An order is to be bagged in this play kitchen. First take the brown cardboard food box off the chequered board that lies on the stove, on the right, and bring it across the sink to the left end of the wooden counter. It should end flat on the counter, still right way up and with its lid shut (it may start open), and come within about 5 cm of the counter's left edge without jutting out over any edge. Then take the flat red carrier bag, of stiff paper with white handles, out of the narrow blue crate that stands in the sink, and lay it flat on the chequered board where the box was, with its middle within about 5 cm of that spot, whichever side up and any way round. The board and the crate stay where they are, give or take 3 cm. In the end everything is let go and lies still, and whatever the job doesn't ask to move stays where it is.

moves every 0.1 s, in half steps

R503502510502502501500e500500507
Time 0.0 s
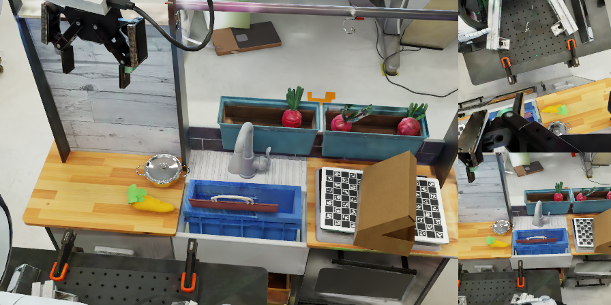C550 R452631392489597477405497532084e440568291

R510510533504506505500e501496526
R527522570508512509500e503494552
R549536614514520515500e508492589
R578552656517530520500e519494624
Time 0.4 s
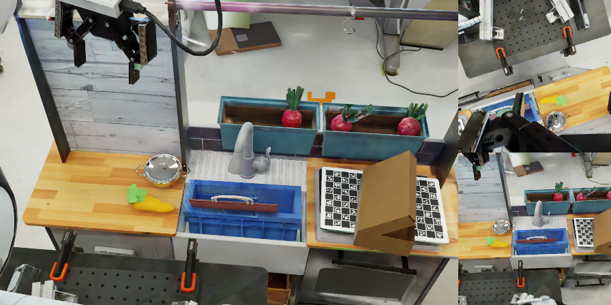C550 R455634401485597483408493538084e441567297

R614568688522536524500e538502656
R654588711525544526500e560514680
R622568657519532522500e553516640
R654582658520536520500e572530644
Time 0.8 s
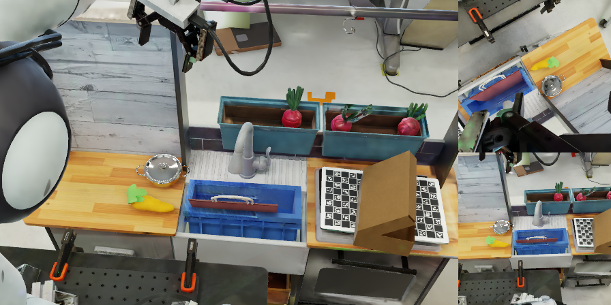C550 R475647425473596498419478554084e447568316

R693596660527546518500e592548641
R654568625523536512500e575540606
R702596617526544515500e601558608
R744620605530554513500e625578604
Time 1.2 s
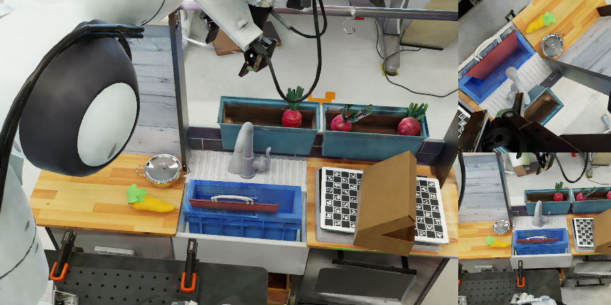C550 R498660441470594514432468566084e457573331

R692592581524542511500e601566578
R730618560526548509500e622586574
R757636540527556508500e635602564
R696600532522544504500e605582544
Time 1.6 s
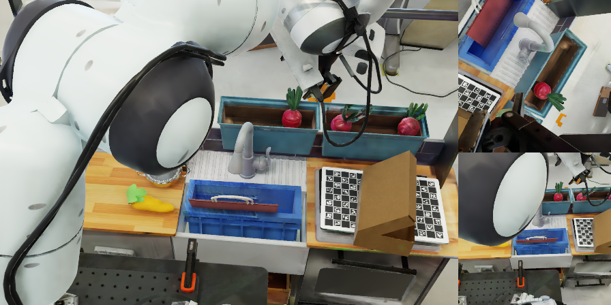C550 R537681448475590535456457579084e474585342

R719622502522548504500e615598534
R726630479522552501500e617606520
R737638458523556500500e618614509
R674602465517540500500e590590503
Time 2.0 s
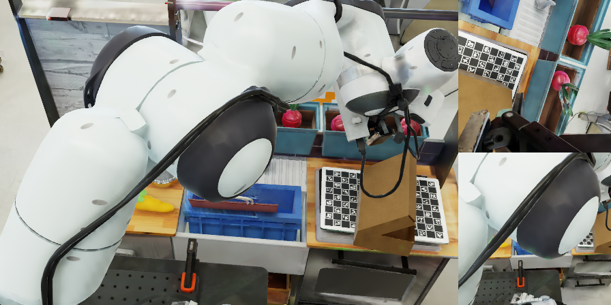C550 R569702441486587547478451584084e490597345

R650592460514534501500e580586497
R622570471513530500500e562572494
R593546482511524498500e546556495
R560524497511516498500e531538496
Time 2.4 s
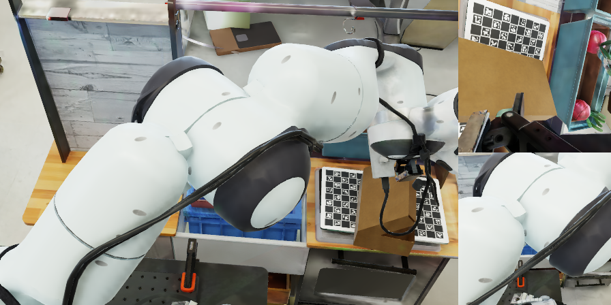C550 R586714433494586551491448585084e499607344

R533506510508508499500
R517494518508504499500
R508488519506500499500
R508490516506500499500
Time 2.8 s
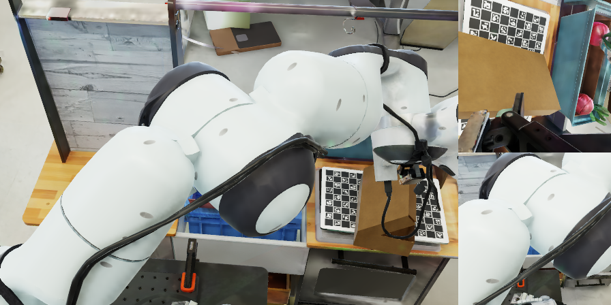C550 R588715433495585552492447585084e500609344

R509492512
R508496509
R506500505
R504502501
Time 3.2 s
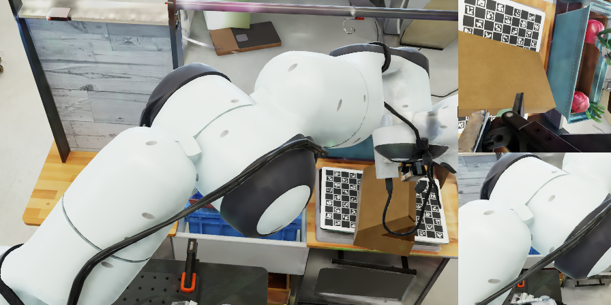C550 R589714434495584554493446584084e500609344

hold
hold
hold
hold
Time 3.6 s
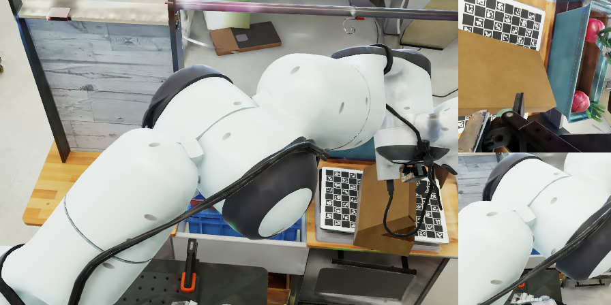C550 R590715434495584554493445584084e501610344

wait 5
R500526507502500501500
R501554518504498501500
R503568522
R514586525506498499500
R524594525
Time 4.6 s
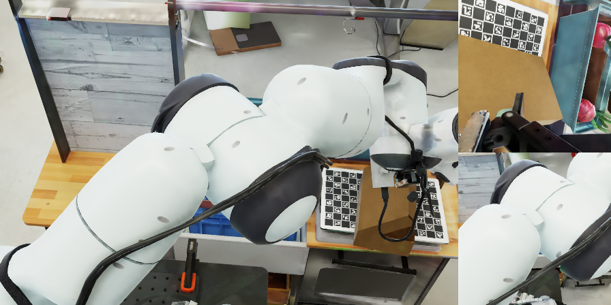C550 R588722436494583555492444583084e503614345

R523568520
R536562509511500498500
R543554500516502499500
R540538497516502499500
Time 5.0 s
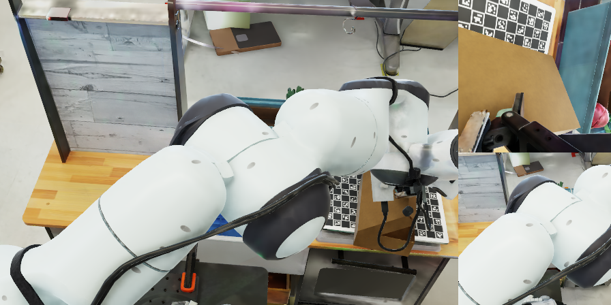C550 R591733437493580559492441580084e507624345

R535542494516502499500
R527544498517500500500
R520544500517500500500
R515536504513500500500
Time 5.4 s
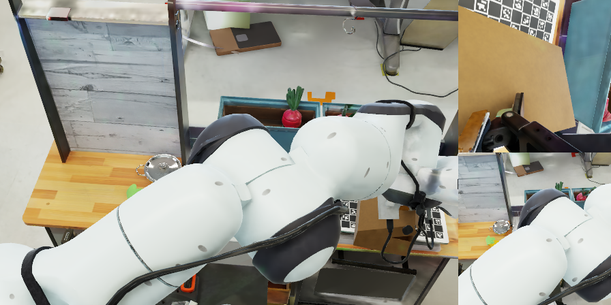C550 R595739436493575565493434575084e511631342

R510532503512500501500
R506526505510500500500
R504524505510500500500
R502522504510500500500
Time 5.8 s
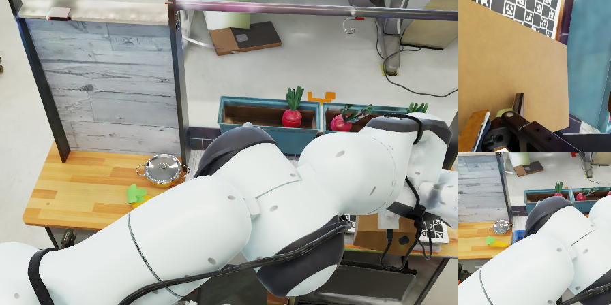C550 R596742435493572569493430571084e513635341

R500524503510500500500
R499524502510500500500
R499524502512500501500
R499520502507500500500
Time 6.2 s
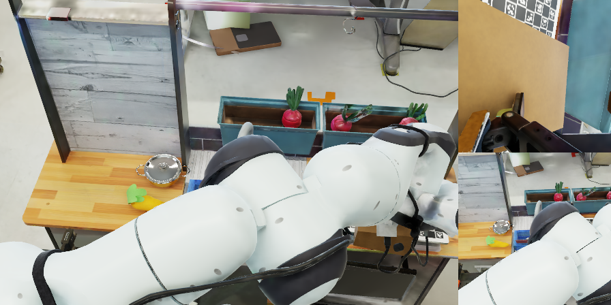C550 R596745435492568573493427568084e514637339

R500514503
R500510503
R498506506
R496504505
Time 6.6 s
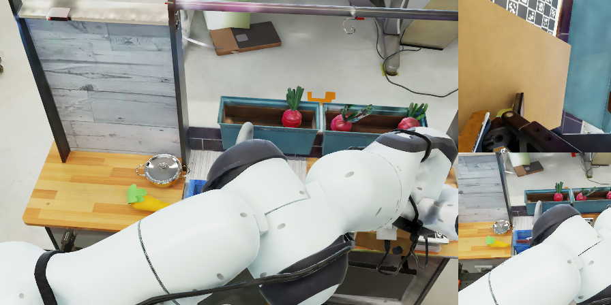C550 R596746435493567574493426567084e515639338

R496506505
R498506503
R499506502
hold
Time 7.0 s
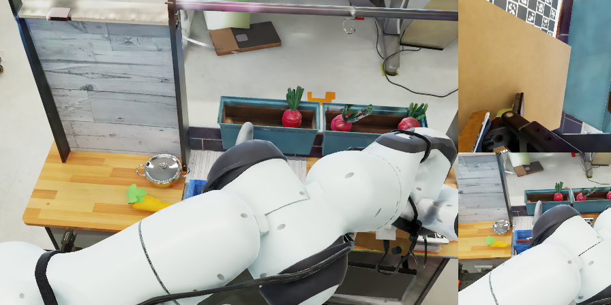C550 R596746435492567574493426567084e515639338

hold
hold
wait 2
R494486475506498499500
R488472449510498500500
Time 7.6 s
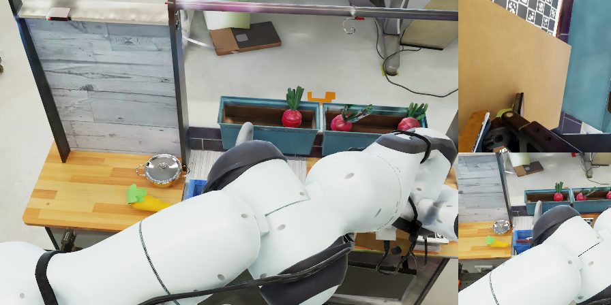C550 R596746435493566575493425566084e515639337

R483458422513496502500
R471458398516496505500
R460458387518496506500
R448462386520496507500
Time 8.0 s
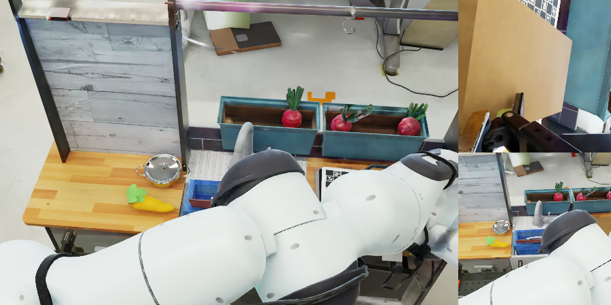C550 R597744423493559580492420559084e518634329

R445470414512496507500
R442474417512496507500
R440476417514494505500
R438476409516496505500
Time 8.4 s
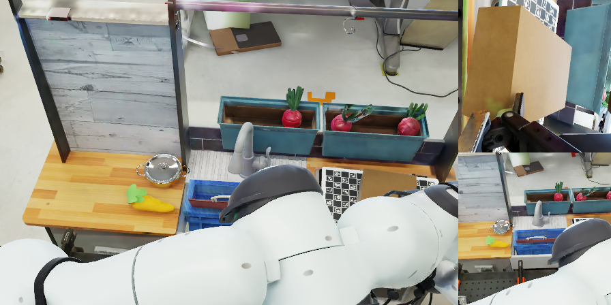C550 R594743412492553584493415553084e519630319

R446478425514496505500
R451490426521500506500
R453504430528500506500
R455528436538504506500
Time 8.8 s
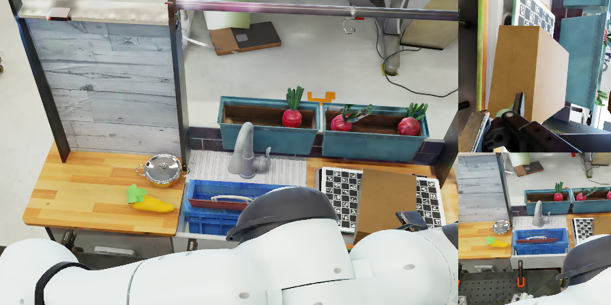C550 R590743401492544589494410544084e520630310

R462548441545506506500
R473542460538506506500
R484544478539510504500
R496538495536512502500
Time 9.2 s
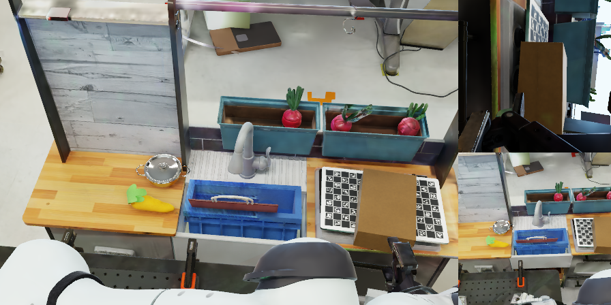C550 R586752394494527596498404527084e522640301

R504534505533512502500
R505522506526508502500
R508516509522510501500
R510510510519510502500
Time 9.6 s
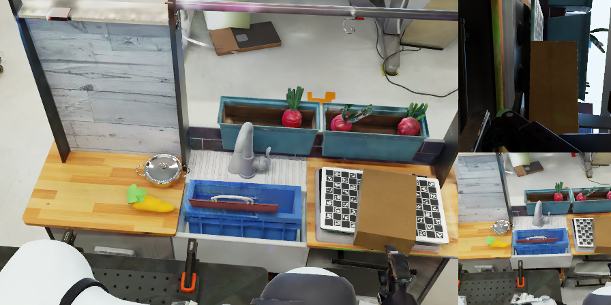C550 R586757395499516599499401516084e523651298

R509506512517512500500
R507506510514510501500
R504506508514510501500
R502506507514510501500
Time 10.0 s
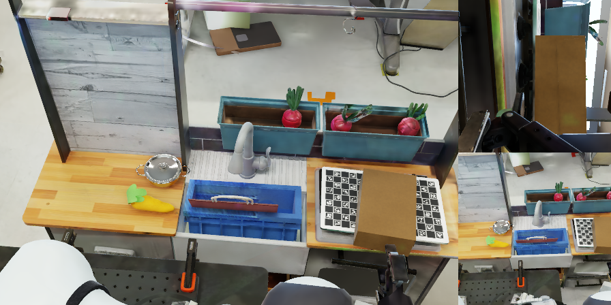C550 R587760397504511599500401511084e522656298

R504506505514510501500
R502504504513508502500
R502498501510504503500e498514503
R500494500509502502500e499506504
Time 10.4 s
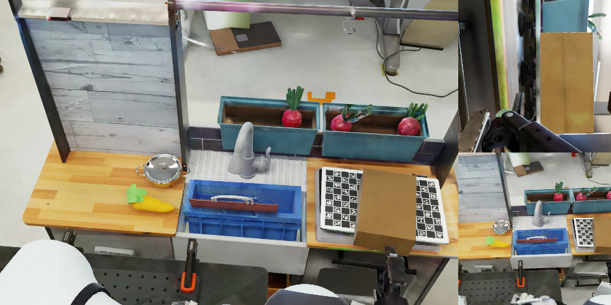C550 R588761398509506599500400506084e522660298

R498492499
R496494499
R493496500
R490496500
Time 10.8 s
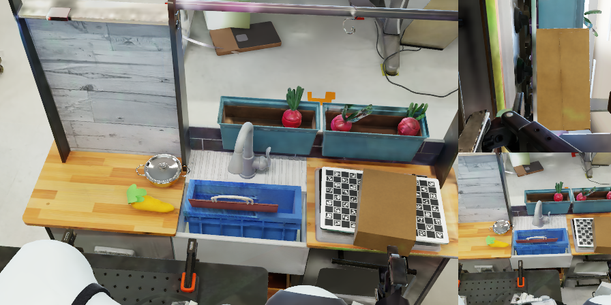C550 R588761398509504599500400504084e522661298

R490498500
R493498500
R497498500
hold
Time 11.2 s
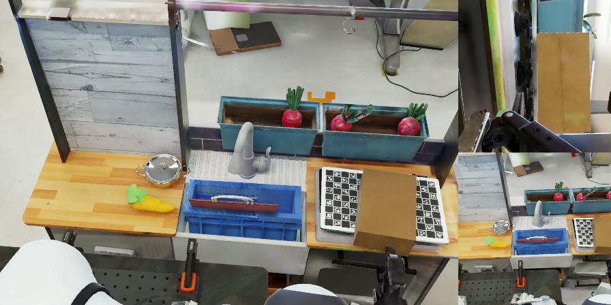C550 R587761398508504600500400504084e522661298

hold
hold
hold
hold
hold
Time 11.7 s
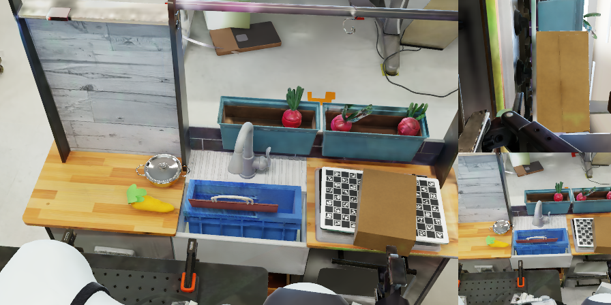C550 R588761398508504600500400504084e522660298

R496500499
R496500499
R496500499
R496498499
R497498500
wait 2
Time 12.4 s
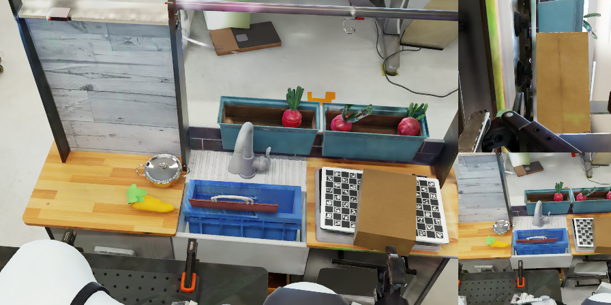C550 R587760398508504600501400504084e522660299

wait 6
R503502520
R504504541
R504504541
R507506550
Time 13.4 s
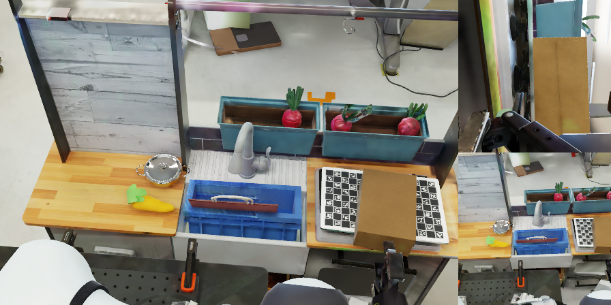C550 R586760401507504600501400504084e522660300

R514510551
R520510547e498518543
R522512537e497518540
R520516533
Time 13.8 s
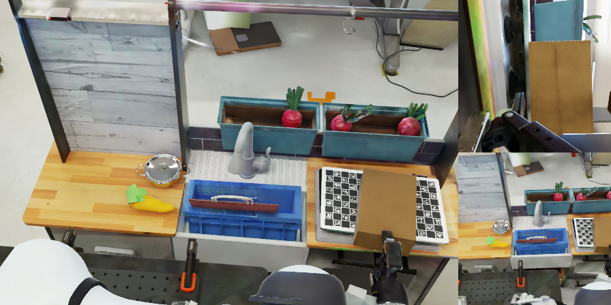C550 R587759407508504600501400504084e522660304

R517516528
R516514525
R516516519
R516518519
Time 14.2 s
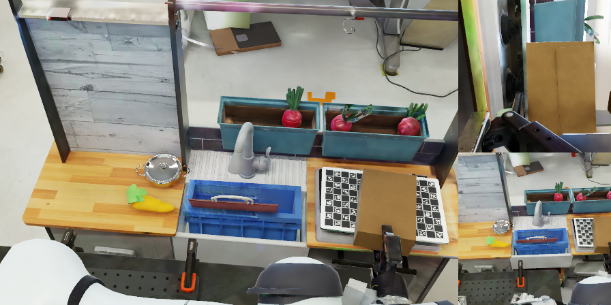C550 R587759410507504600501400504084e522660307

R514520521
R516522522e493524532
R516522519e494524531
R514522515
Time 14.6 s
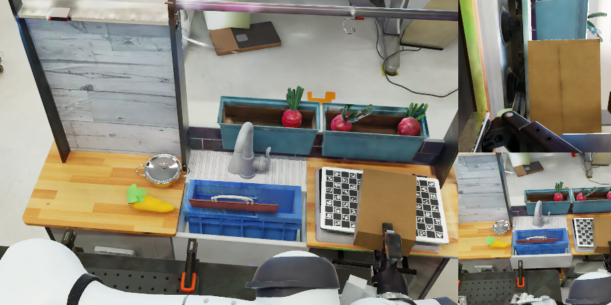C550 R588760412508505600501400505084e522660309

R509516512500500497460
R510512507501500498460
R509512504501502498460
R509512504501502498460
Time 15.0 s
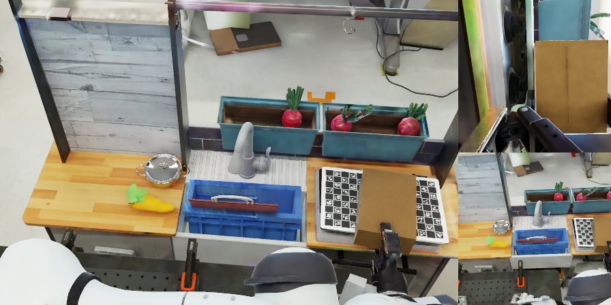C550 R588760412508506600501400506062e522661311

R508510506503502500460
R508508506503500500460
R504508505501500498460
R503506502500500500460
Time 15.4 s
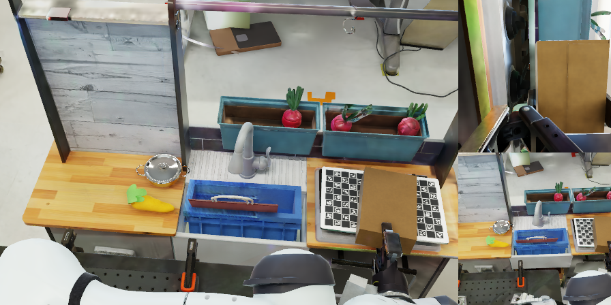C550 R589761413508504600500400504060e521663311

hold
hold
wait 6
R497480498
R498456496
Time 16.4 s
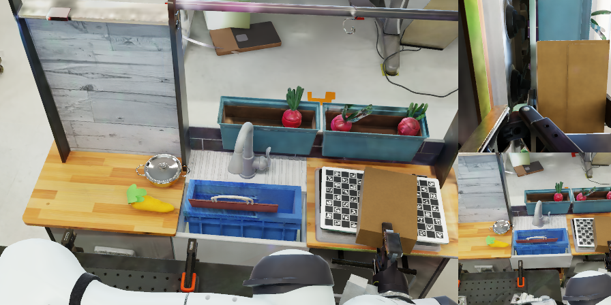C550 R589761413508504600500400504060e521664311

R496434495
R495414494
R492418494
R489432492
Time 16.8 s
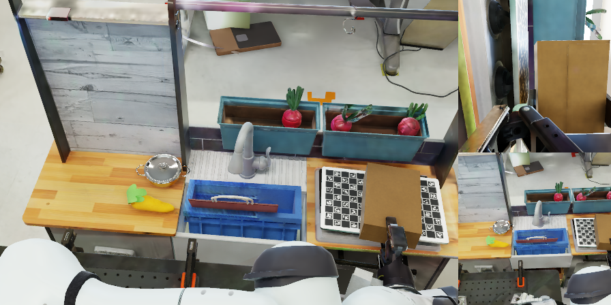C550 R591756413508507599500400507060e522657311

R487450490
R484464491506502502490
R486468492506502502490
R490468493507502500490
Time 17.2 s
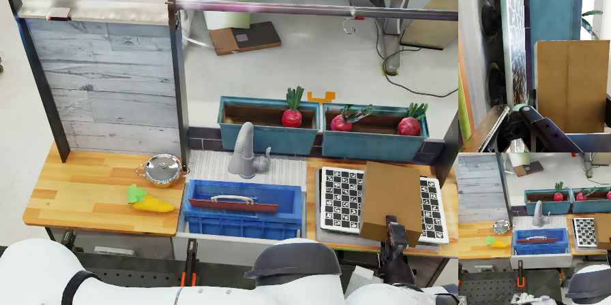C550 R590754413507507599501400507060e522654310

R492468494506502499490
R491476496
R488486499
R489496502
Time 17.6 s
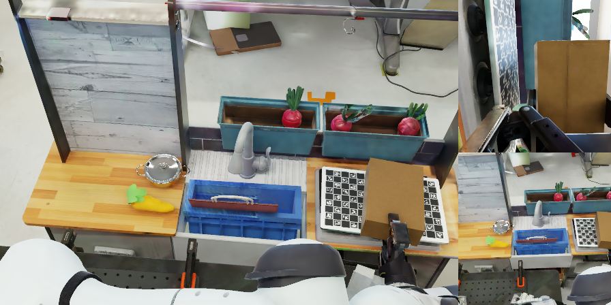C550 R590750412508506599501400506060e523651308

R492502504
R498504503
hold
R504502501
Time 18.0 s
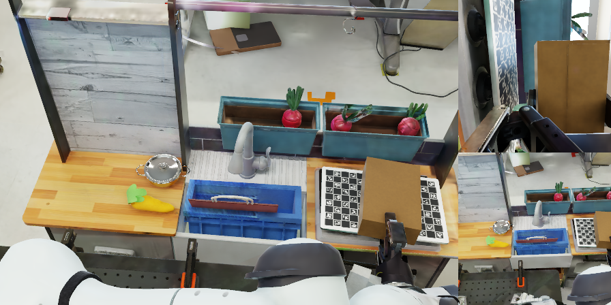C550 R588750412508505600501400505060e523651308

R504502501
R504504501
R504504501
R504504501
R504504501
R504504501
R504504501
R504504501
R503504502
R502504501
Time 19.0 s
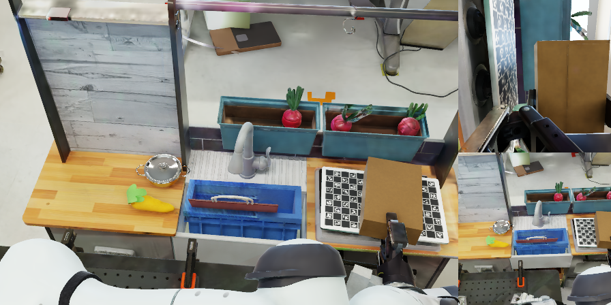C550 R589750412508505600500400505060e523651308

hold
hold
hold
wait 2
R498466503485492504490
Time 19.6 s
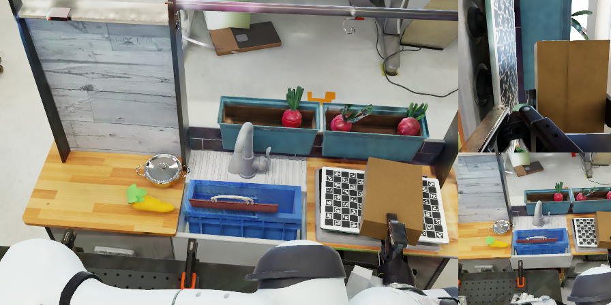C550 R589750412509505600500400505060e523651308

R496432502469484504490
R494400501455476506490
R486380495444470508490
R474372491436468509490
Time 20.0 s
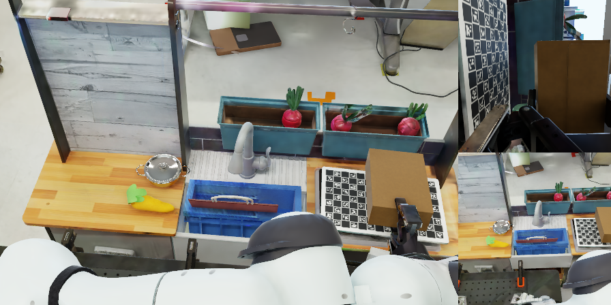C550 R592738415499518598500402518060e521639312

R465378484433470510490
R452390481435470506490
R443400480439470504490
R432410481446466499490
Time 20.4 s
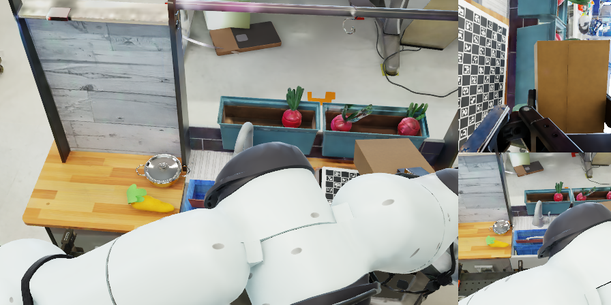C550 R588719417482542589496410542060e515618320

R425414484451462496490
R414418485456460495490
R410418487458458493490
R404424488458458493490
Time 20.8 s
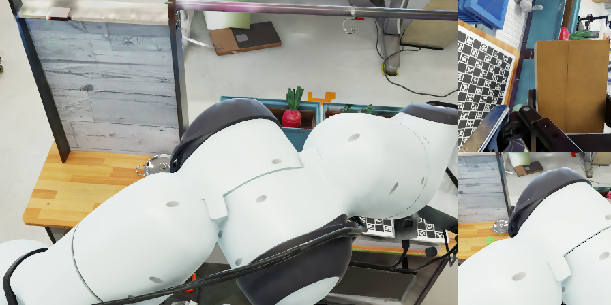C550 R577707420465559573481419556060e508607325

R400430490459458492490
R400442490468462493490
R403452490475466494490
R411464486481472496490
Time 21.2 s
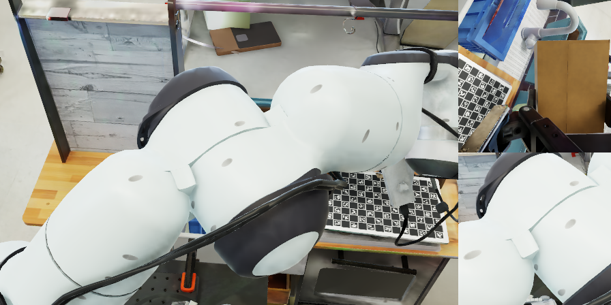C550 R562697423453568557466427559060e501600330

R410476480485474496490
R407482480490476497490
R402486481492476497490
R420488480495480496490
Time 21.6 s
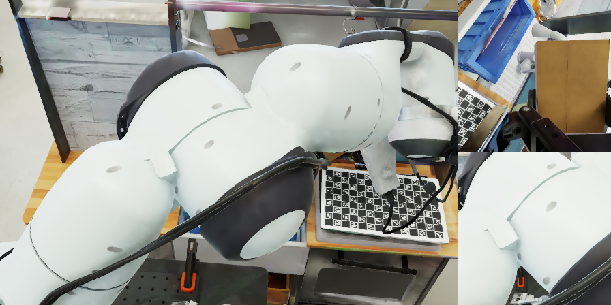C550 R549695425446569548460428557060e497596331

R417490480496478495490
R412490481496476495490
R403492482496474495490
R419492482498478493490
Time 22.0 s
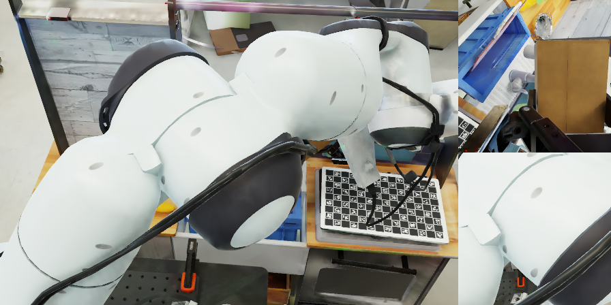C550 R537694426440568542455428553060e494593332

R418492483498478493490
R413492482499478494490
R406492482499474494490
R422494481499478494490
